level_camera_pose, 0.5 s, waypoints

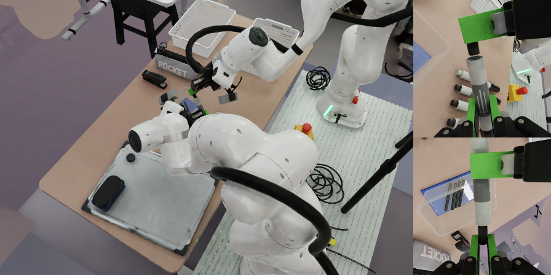R -46 972 807, -59 81 5, -65 -43 -62, 13. L -12 1018 729, 58 51 64, 68 -73 -3, 19. Camera 1151, 0 85 53, 100 0 0
R488743452441581505435457438013 L497754432558551564568427497019

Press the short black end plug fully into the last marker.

R490745448442581504435457437000 L497754432558551564568427497000
